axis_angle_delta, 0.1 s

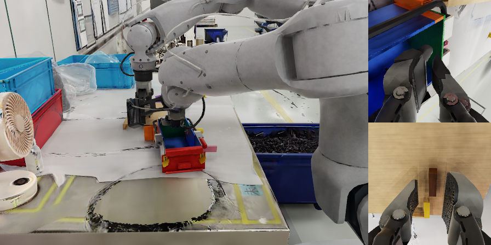R 555 -191 36, 0 0 -100, 6 100 0, 25. L 467 -29 80, 13 -74 -67, 12 -66 75, 0. Camera 447 791 400, -2 -93 -38, -100 2 0

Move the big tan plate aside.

right position: 0.0 0.1 -0.2; rotation: 0.81 -0.58 -0.04 0.2; gripper: 0.0
left position: 0.0 0.0 0.0; rotation: -0.05 0.70 -0.72 0.1
